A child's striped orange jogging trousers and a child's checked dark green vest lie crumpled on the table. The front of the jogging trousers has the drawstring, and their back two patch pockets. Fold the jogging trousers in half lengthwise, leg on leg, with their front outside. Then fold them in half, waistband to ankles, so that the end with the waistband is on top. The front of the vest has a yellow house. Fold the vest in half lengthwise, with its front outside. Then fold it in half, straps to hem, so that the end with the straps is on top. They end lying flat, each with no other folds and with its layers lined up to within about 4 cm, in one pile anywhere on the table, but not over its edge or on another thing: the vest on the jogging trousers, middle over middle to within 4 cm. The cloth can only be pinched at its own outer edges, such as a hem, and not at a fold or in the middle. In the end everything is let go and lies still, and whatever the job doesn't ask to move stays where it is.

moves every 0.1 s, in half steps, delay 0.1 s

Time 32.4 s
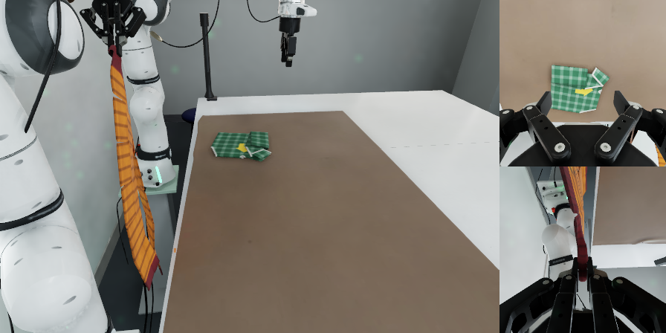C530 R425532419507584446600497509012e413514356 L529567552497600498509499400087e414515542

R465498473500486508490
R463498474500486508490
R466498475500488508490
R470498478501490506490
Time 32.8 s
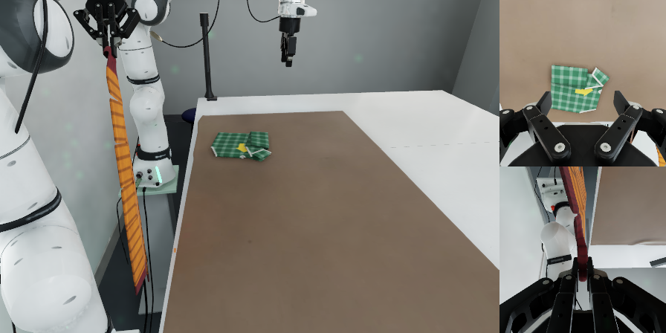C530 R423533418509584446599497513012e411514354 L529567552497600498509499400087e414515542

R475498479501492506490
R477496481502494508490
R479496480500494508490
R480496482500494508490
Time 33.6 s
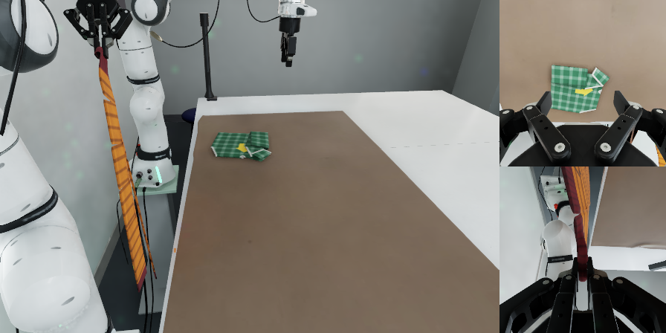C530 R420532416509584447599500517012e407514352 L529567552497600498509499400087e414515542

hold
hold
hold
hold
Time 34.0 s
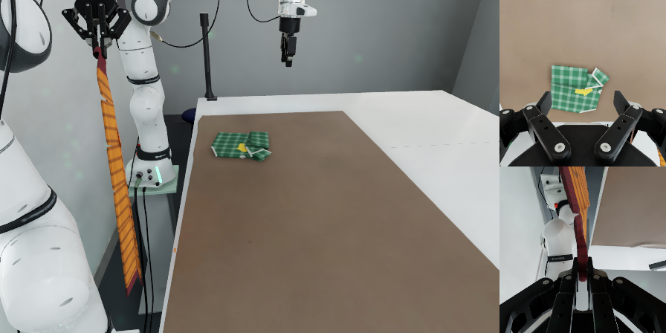C530 R419532415509584446599500516012e406514351 L529567552497600498509499400087e414515542

hold
hold
hold
hold
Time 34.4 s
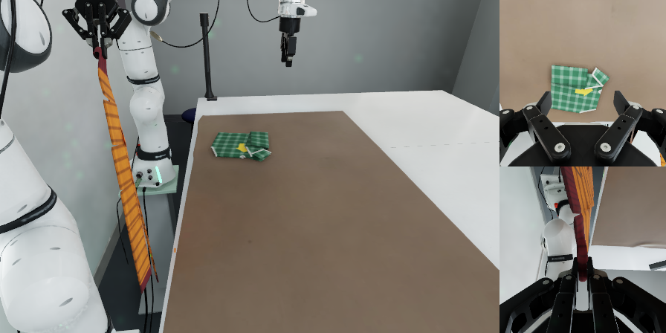C530 R420532415509584446599500516012e406514351 L529567552497600498509499400087e414515542

hold
hold
hold
hold
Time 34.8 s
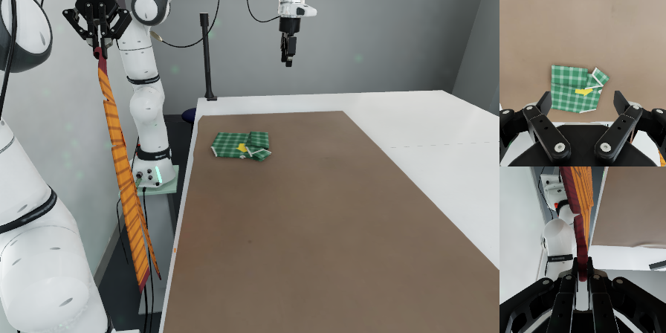C530 R420532415509584446599500516012e406514351 L529567552497600498509499400087e414515542

hold
hold
R498496500
hold
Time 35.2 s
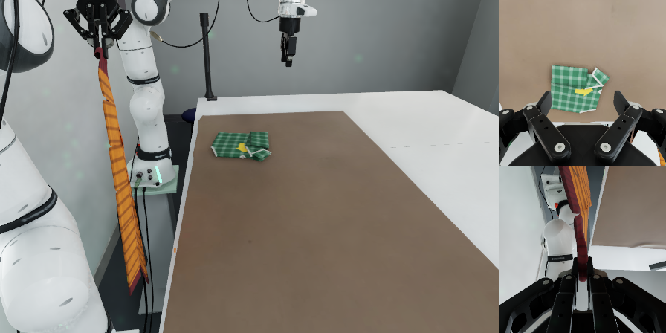C530 R420533415508584446599501516012e406514351 L529567552497600498509499400087e414515542

hold
hold
hold
hold
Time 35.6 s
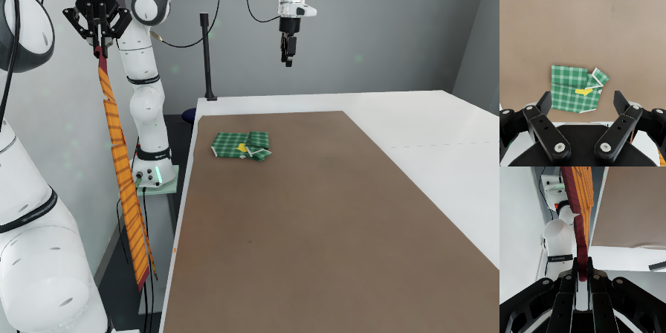C530 R420532415509584447599501517012e407514351 L529567552497600498509499400087e414515542

hold
hold
hold
hold
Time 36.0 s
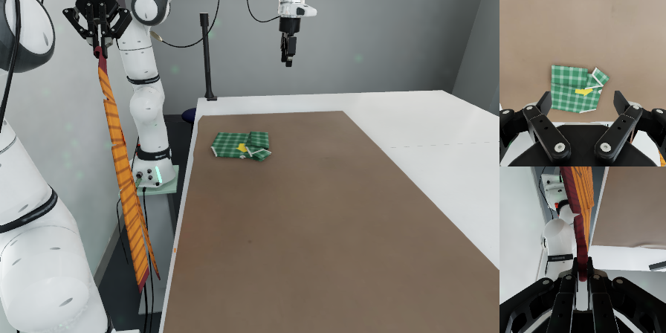C530 R420532415508584446599501517012e407514351 L529567552497600498509499400087e414515542

hold
hold
hold
hold
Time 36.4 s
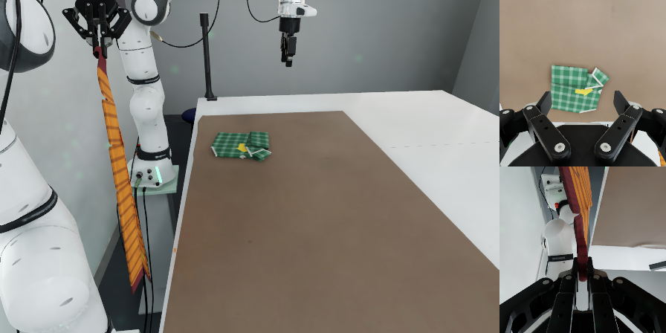C530 R419532415508584446599501516012e407514351 L529567552497600498509499400087e414515542

hold
hold
hold
hold
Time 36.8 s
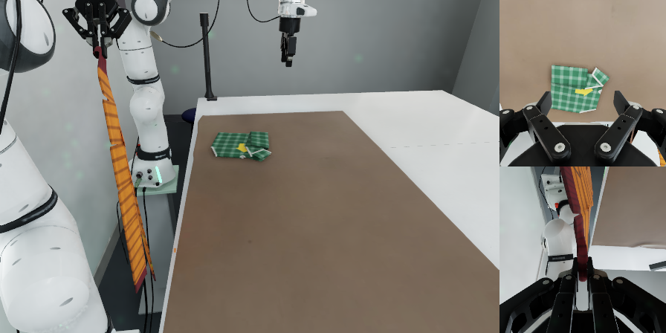C530 R419532415508584446599501516012e407514352 L529567552497600498509499400087e414515542

hold
hold
hold
hold
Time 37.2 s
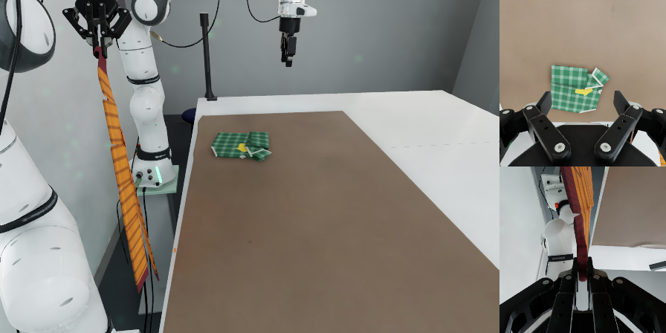C530 R419532415508584446599501516012e407514352 L529567552497600498509499400087e414515542

hold
hold
hold
hold
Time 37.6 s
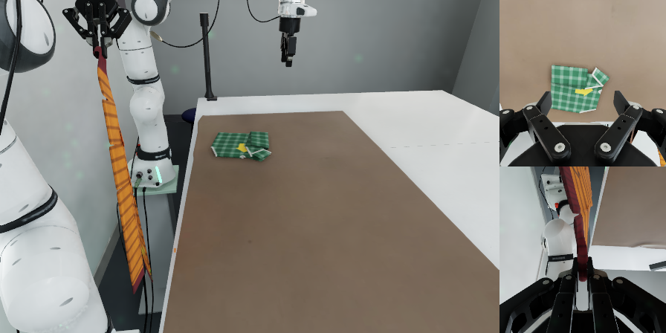C530 R419532415508584446599501516012e407514352 L529567552497600498509499400087e414515542

hold
hold
hold
hold
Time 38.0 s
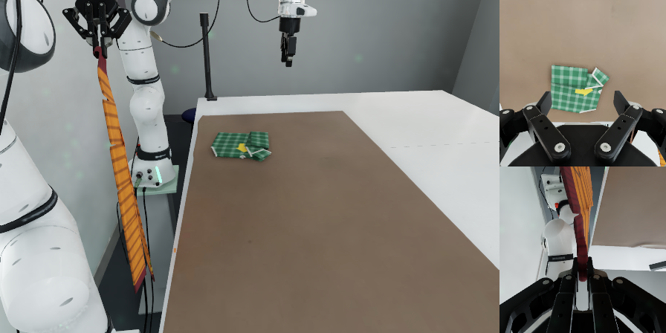C530 R419532415508584446599501516012e407514352 L529567552497600498509499400087e414515542

hold
hold
hold
hold
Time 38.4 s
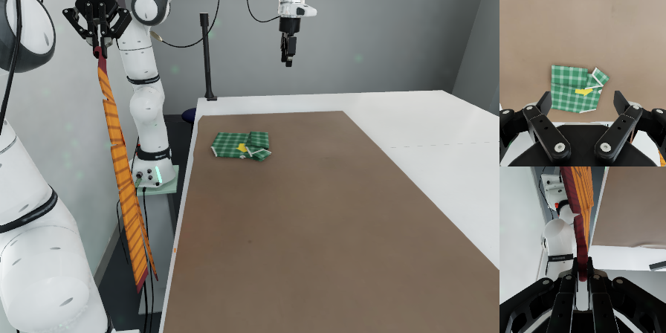C530 R419532415508584446599501516012e407514352 L529567552497600498509499400087e414515542

hold
hold
hold
R513522501502500500490
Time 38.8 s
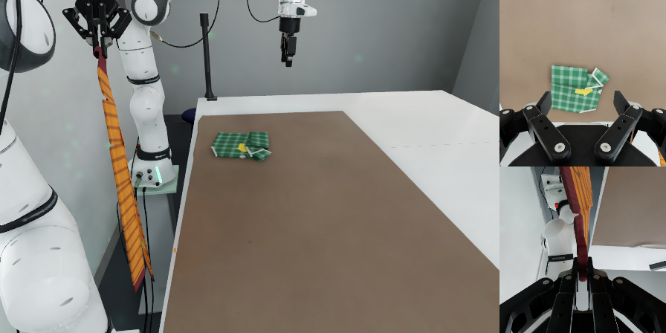C530 R420532415509584446599500516012e407514351 L529567552497600498509499400087e414515542

R525544502504500501490
R538570504506500501490
R546590502508500500490
R540590495508498500490
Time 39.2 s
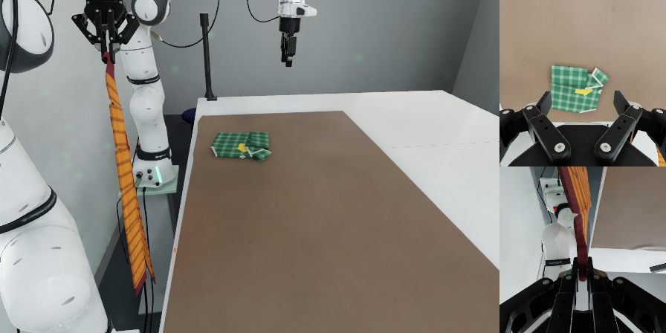C530 R424537417507585447599501515012e406513350 L529567552497600498509499400087e414515542

R543588490510498500490
R549584489513498501490
R551578490513500501490
R562568492513500503490
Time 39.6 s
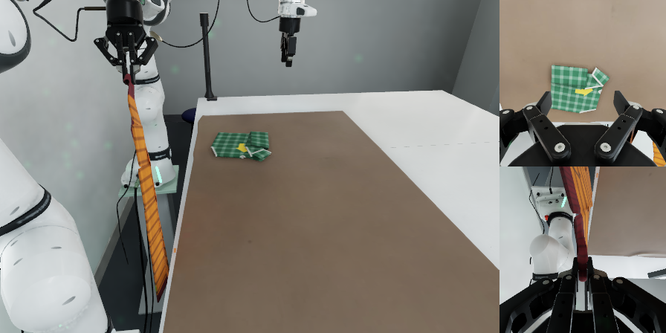C530 R432548418508586449599500515012e403513346 L529567552497600498509499400087e414515542

R569562495515500503490
R573552496515500503490
R581542496515500503490
R587534496515500501490
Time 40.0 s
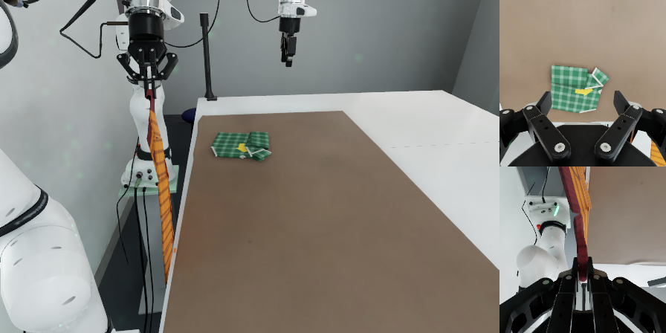C530 R442556419506588453599500513012e402513344 L529567552497600498509499400087e414515542

R590526498515500501490
R596522499514500499490
R600520500514500499490
R599518502512500499490
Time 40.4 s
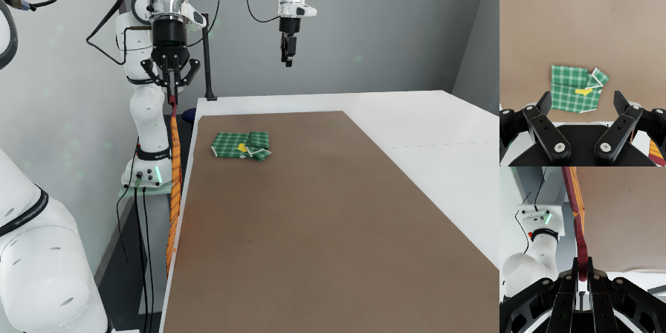C530 R455559420504591459599500511012e404513344 L529567552497600498509499400087e414515542

R600522506513498501490
R602524507513498501490
R600524508511498502490
R600524508511498502490
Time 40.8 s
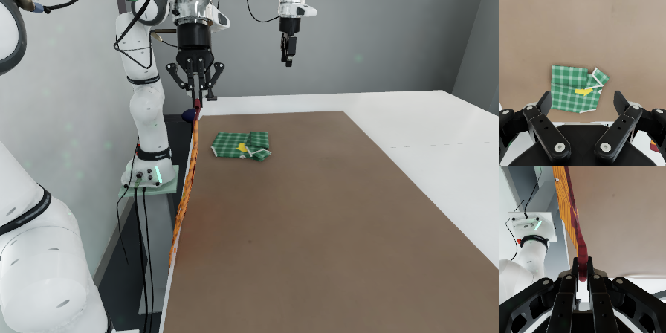C530 R468561420504593464600500510012e408513345 L529567552497600498509499400087e414515542

R603524509513498501490
R599520512513498501490
R601522512513498501490
R602524514512498499490
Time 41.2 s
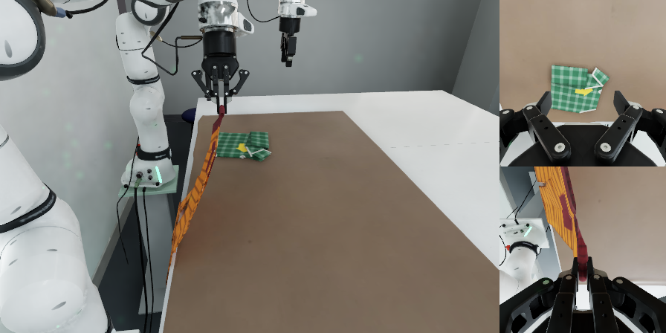C530 R482565421502595468600500509012e413513347 L529567552497600498509499400087e414515542

R599524512512498499490
R601526512512498499490
R601528512513498501490
R599528512513498501490
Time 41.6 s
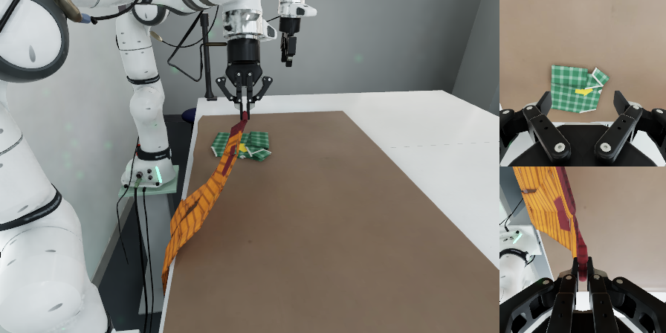C530 R495569423502596472600500507012e420513350 L529567552497600498509499400087e414515542

R601530512513498501490
R603532511512498499490
R599530512512498499490
R599532510512498499490
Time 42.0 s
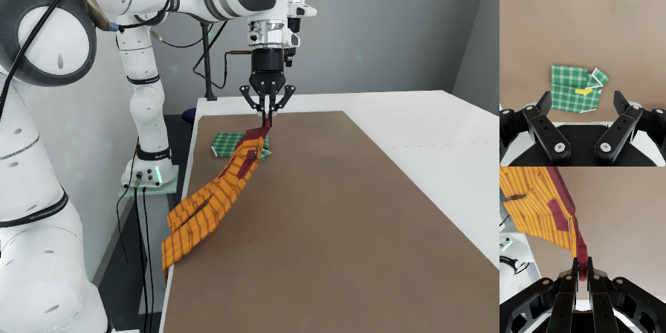C530 R508575424501597476600500506012e427514352 L529567552497600498509499400087e414515542

R599534510512498499490
R596536509512498499490
R596540509512500499490
R596542507512500499490
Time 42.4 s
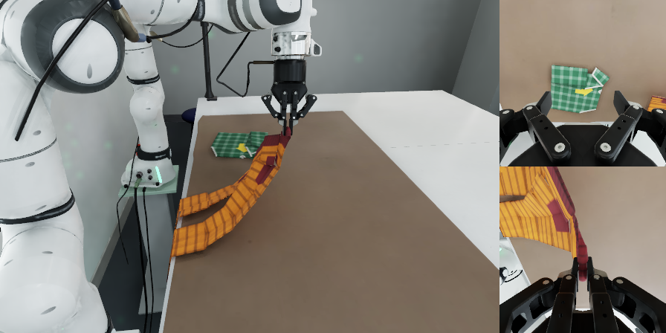C530 R520581425500598481600501504012e435516355 L529567552497600498509499400087e414515542

R594542505512500499490
R594546505512500497490
R593548503512500497490
R589548504510500498490
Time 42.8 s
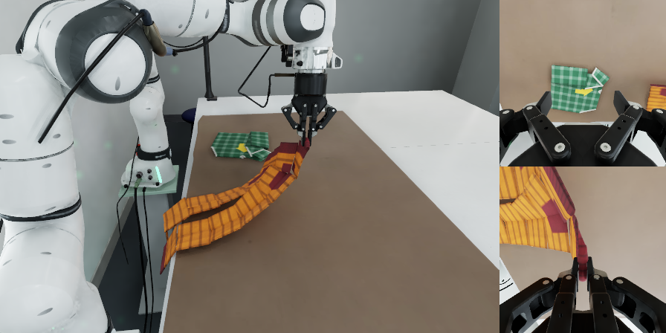C530 R532588425500599484600501502012e443519357 L529567552497600498509499400087e414515542

R589550502510500498490
R591552502512500497490
R587550503512500497490
R588552498512500497490
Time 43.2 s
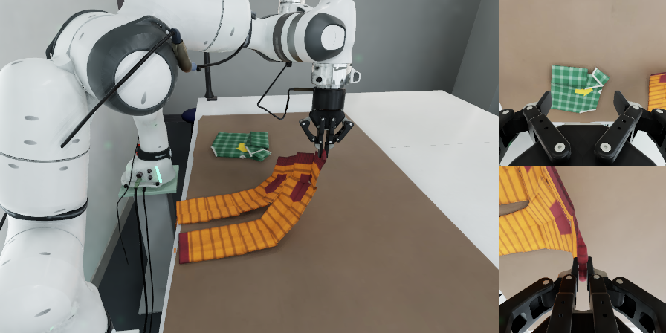C530 R544596425499599488600501500012e451523359 L529567552497600498509499400087e414515542

R589552496512500497490
R587550495510500498490
R590550488510504498490
R590548481512506497490
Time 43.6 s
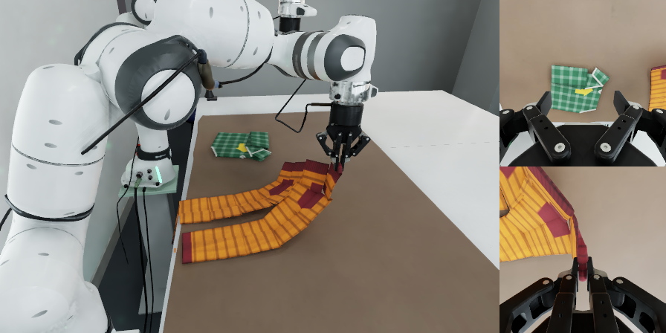C530 R553604424499600490600501498012e458527360 L529567552497600498509499400087e414515542

R588546480512506497490
R588544474512510497490
R587542468509512496490
R583540469509514496490
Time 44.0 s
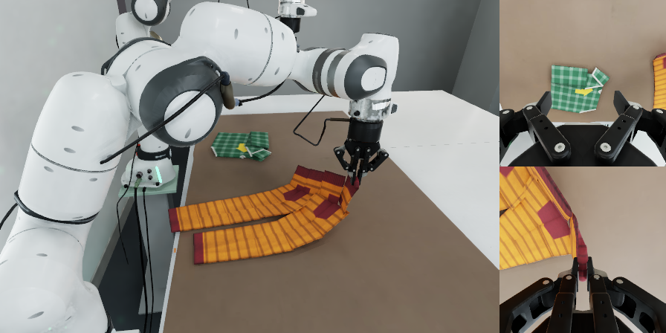C530 R566613419499600493600501491012e466534360 L529567552497600498509499400087e414515542

R580540465509518496490
R579540461509520496490
R577536460509520496490
R574532463511520495490
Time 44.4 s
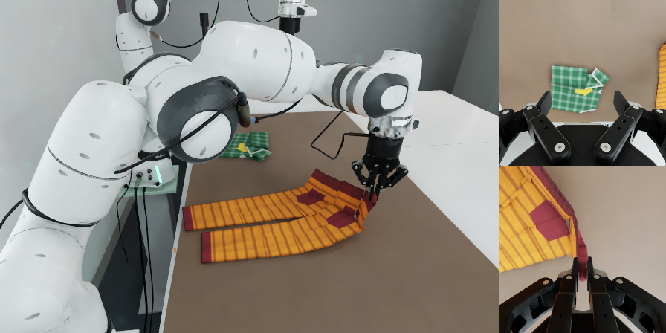C530 R576620412499600494599500483012e472539359 L529567552497600498509499400087e414515542

R567528468512518497490
R556522477512516497490
R548518485510514498490
R539512493510512498490
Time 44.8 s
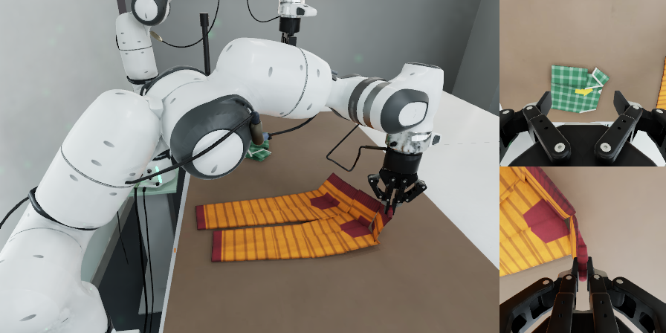C530 R583625406499600495597500477012e476544358 L529567552497600498509499400087e414515542

R532508497510510498490
R528506498510510498490
R524504497510508498490
R524504497510508498490
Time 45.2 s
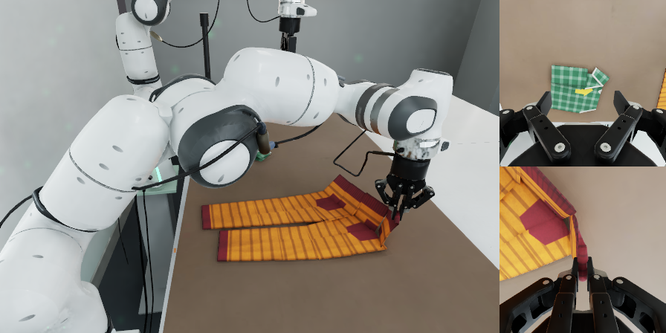C530 R588627403499600495596499472012e479547358 L529567552497600498509499400087e414515542

R524504497510508498490
R524504499510508498490
R521502501510506498490
R517500504510506498490
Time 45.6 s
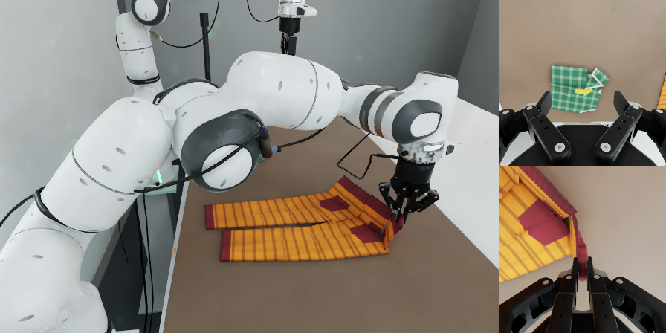C530 R589628401500600496595499470012e480548358 L529567552497600498509499400087e414515542

R514498507510504500490
R510496508510504500490
R510496508510504500490
R508496508510504500490
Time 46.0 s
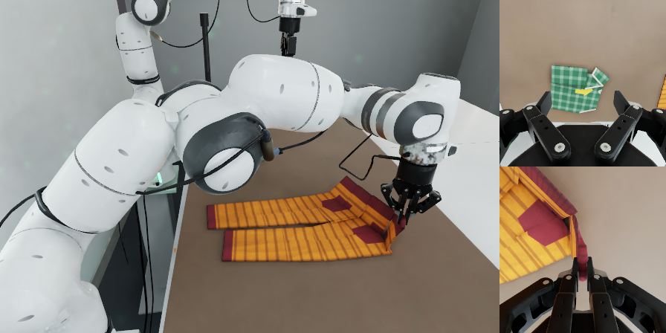C530 R590629401500600496595499469012e481549358 L529567552497600498509499400087e414515542

R506498507508502498490
R505498505506500499490
R501500506
R499502506
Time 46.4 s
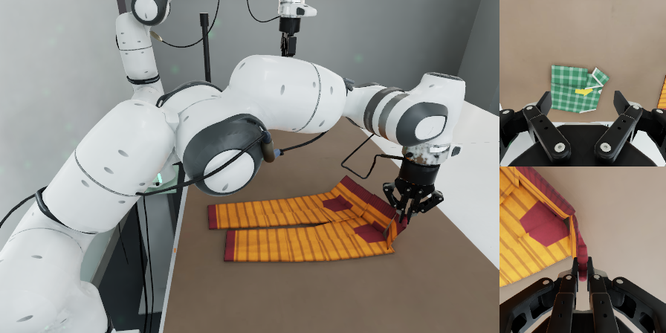C530 R591628401500600499595500468012e481549357 L529567552497600498509499400087e414515542

R499502504
hold
hold
hold
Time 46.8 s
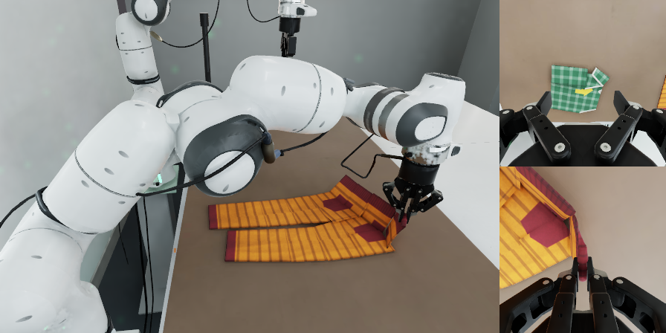C530 R592628402500600500595500468012e481549357 L529567552497600498509499400087e414515542

hold
R498500498500500500528
R498500498500500500528
R498500498500500500528
R498500498500500500517
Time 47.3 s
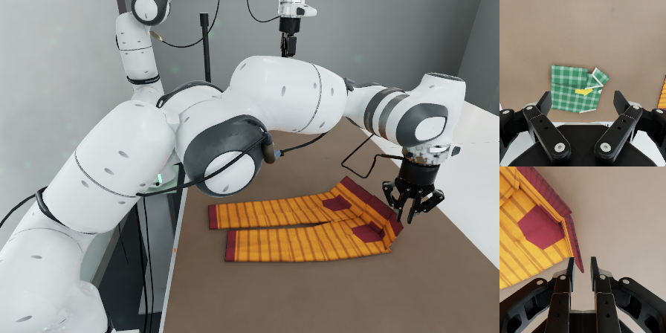C530 R592628402500600500595500468029e481550357 L529567552497600498509499400087e414515542

R496500499500500500505
hold
R496498499
R496496499
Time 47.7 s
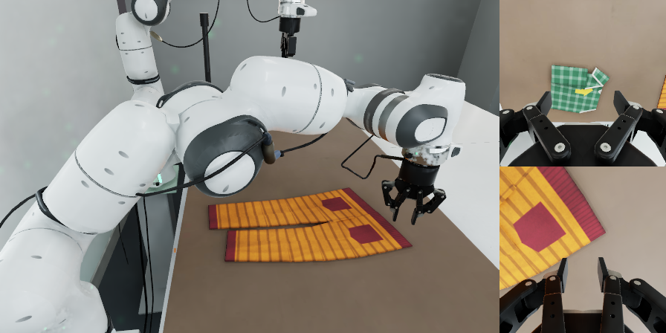C530 R592629402501600500595500468040e481550357 L529567552497600498509499400087e414515542

R498496498
R498496498
R498496498
R498496498
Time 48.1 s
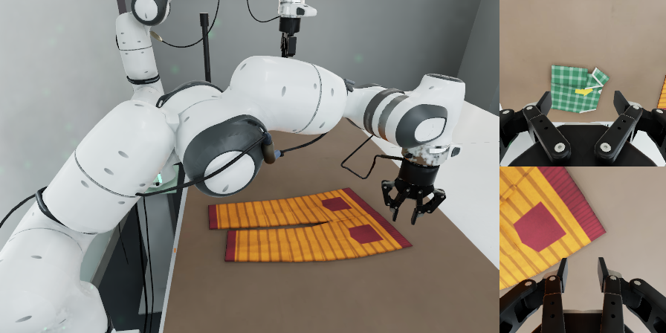C530 R592629402501600500595500468040e481549357 L529567552497600498509499400087e414515542

R498474498500500500505
R498452498500500500505
R491424512498500502505
R480404527
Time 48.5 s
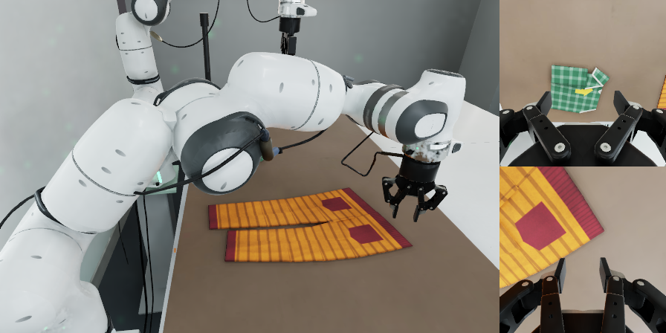C530 R592625402502600500595499468045e480548356 L529567552497600498509499400087e414515542

R470420550498512502500
R466448567498528502500
R459482579498540502500
R452504587497546503500
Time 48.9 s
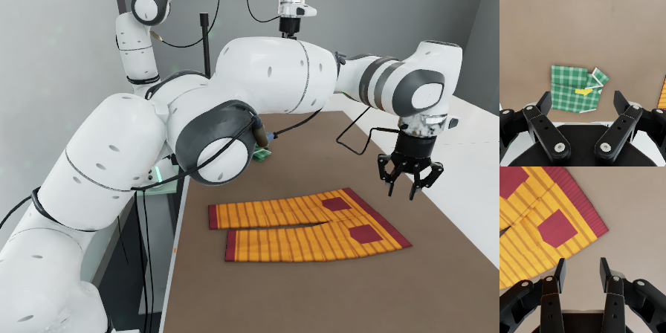C530 R588613409501600502593499462045e478545358 L529567552497600498509499400087e414515542

R462510566497538503500
R461514562495536503500
R461516562496538501500
R460516560496538501500
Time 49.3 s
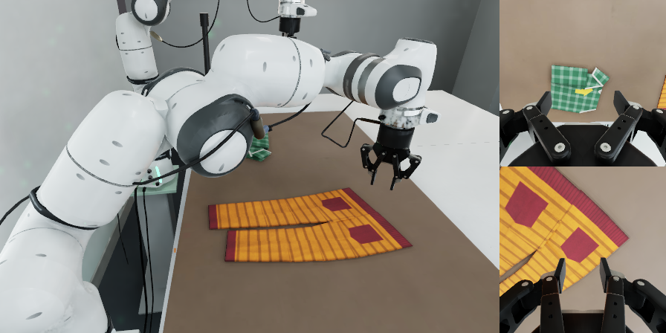C530 R581614421500600502584501446045e476545362 L529567552497600498509499400087e414515542

R458520567496540499500
R457522571496542499500
R461522562496538499500
R461526562496536499500
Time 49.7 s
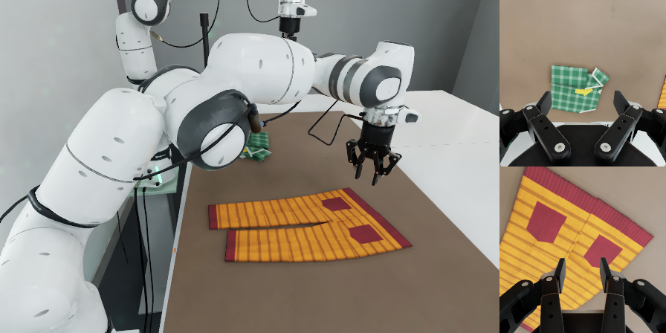C530 R574617432499600501573501432045e474545366 L529567552497600498509499400087e414515542

R461530562497538497500
R463532562497538497500
R459538563497538497500
R457542561496536499500
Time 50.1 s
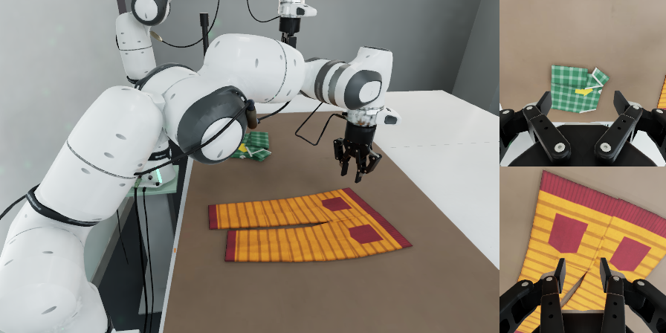C530 R567622442499600501561501421045e472545370 L529567552497600498509499400087e414515542

R457544561496538499500
R458548561497538497500
R464548557497536497500
R470546550497530497500
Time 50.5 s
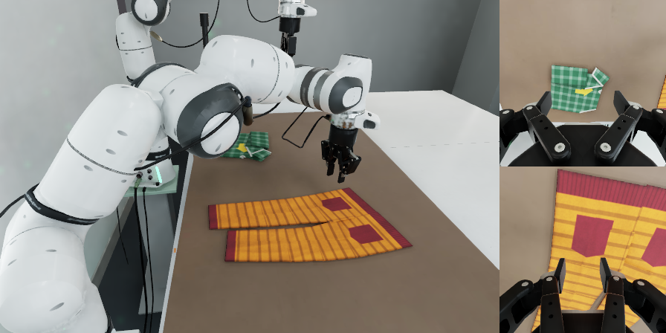C530 R560628452499600501547501412045e470545373 L529567552497600498509499400087e414515542

R476540540497526497500
R490528529497520497500
R496524526498518498500
R499522523500516498500
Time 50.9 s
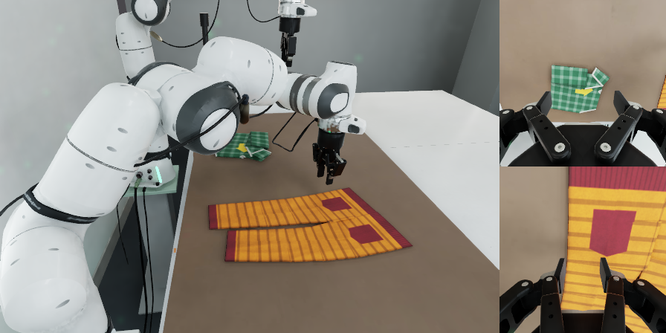C530 R554633457499600500538500407045e468545376 L529567552497600498509499400087e414515542

R501522524499516496500
R501524524499514496500
R501524522497514497500
R501522522497512497500
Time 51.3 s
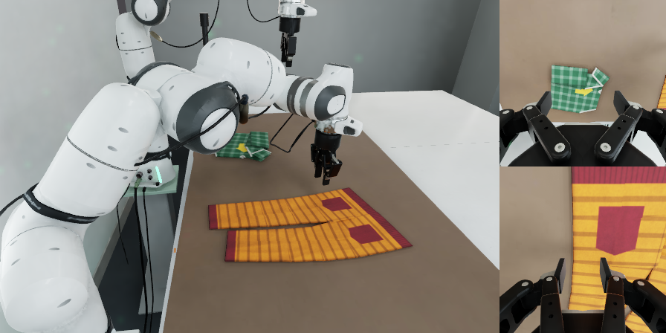C530 R553634459499600501533501406045e468545377 L529567552497600498509499400087e414515542

R501520522497512497500
R503520522497512497500
R506516517497510497500
R509514514499508496500
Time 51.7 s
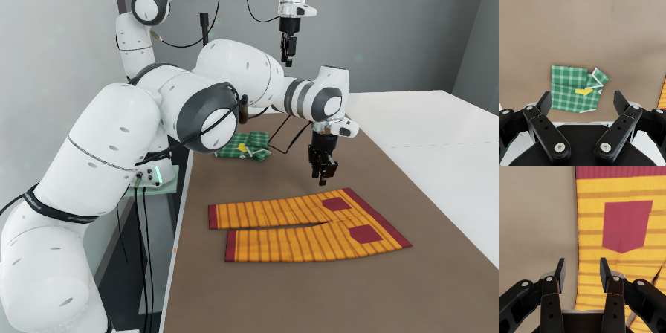C530 R551636461499600500530500405045e468546378 L529567552497600498509499400087e414515542

R513512511499506496500
R512510509499506496500
R512510509497506497500
R512510509498506498500
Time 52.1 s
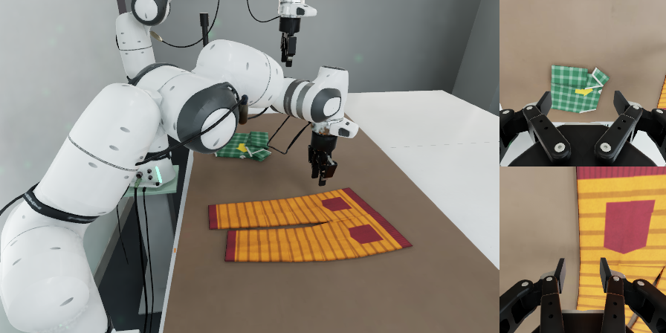C530 R551636461499600500529500404045e468546378 L529567552497600498509499400087e414515542

R510508510
R509506512
R509502510
R505500505
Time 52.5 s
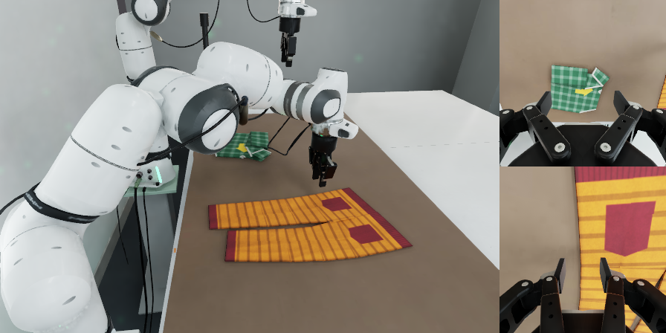C530 R552638462500600499527499404045e468547379 L529567552497600498509499400087e414515542

R502498500
R499496496
R497496495
R495496495
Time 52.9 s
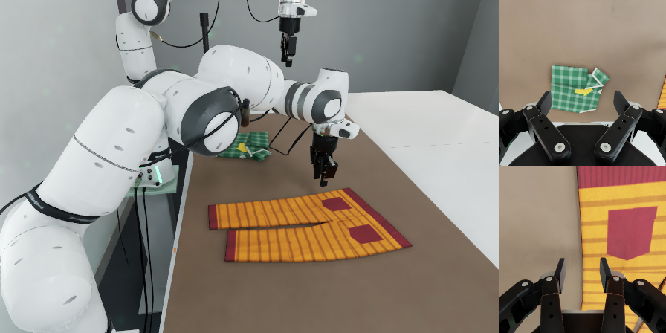C530 R553638463500600500526500404045e468548380 L529567552497600498509499400087e414515542

R495498497
R495500497
hold
hold
